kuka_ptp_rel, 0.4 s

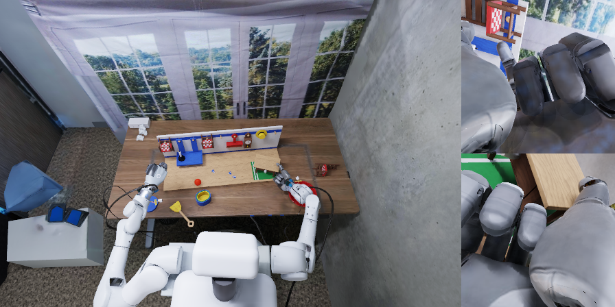R joints -53 -16 16 -96 85 -55 -39, 598 -282 84, 76 65 2, 1 -3 100, 58, tips -62 -124 245, -60 -193 245, -21 -128 155, -1 -126 152, 16 -134 143. L joints 94 39 -29 -125 96 -11 7, 505 373 233, 73 46 -50, 68 -40 62, 30, tips -72 153 216, -71 190 216, -33 154 119, -11 157 116, 4 170 108. Camera -157 -15 1381, 55 0 -83, 1 -100 0

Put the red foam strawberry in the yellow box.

R: PTP_REL {A1 4.58, A2 -3.47, A3 -0.51, A4 6.59, A5 -2.32, A6 -0.62, A7 4.47}
R: GRIP(60.4)
L: PTP_REL {A1 -2.72, A2 5.68, A3 3.72, A4 -0.04, A5 -2.62, A6 -4.96, A7 -4.52}
L: GRIP(41.0)
L: SET_thumb({thumb_x -1.9, thumb_y -3.8, thumb_z 0.8})
L: SET_index({index_x -1.9, index_y 4.6, index_z 0.8})
